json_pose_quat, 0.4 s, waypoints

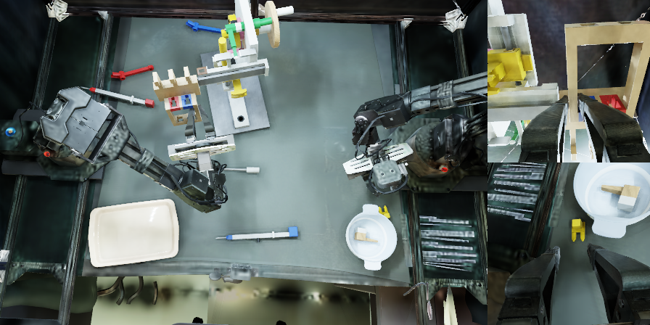R -111 -333 78, -61 -40 -68, -29 92 -28, 29. L 49 125 167, 98 22 0, -22 98 0, 9. Camera -303 -5 972, 27 2 -96, 4 -100 -1
{"right": {"position": [-0.111, -0.333, 0.078], "rotation": [0.355, 0.087, -0.912, 0.187], "gripper": 0.029}, "left": {"position": [0.049, 0.125, 0.167], "rotation": [0.702, -0.078, 0.703, 0.078], "gripper": 0.009}}

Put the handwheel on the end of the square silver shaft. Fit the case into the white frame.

{"right": {"position": [-0.111, -0.334, 0.078], "rotation": [0.355, 0.087, -0.912, 0.186], "gripper": 0.030}, "left": {"position": [0.073, 0.031, 0.166], "rotation": [0.701, -0.081, 0.704, 0.080], "gripper": 0.000}}
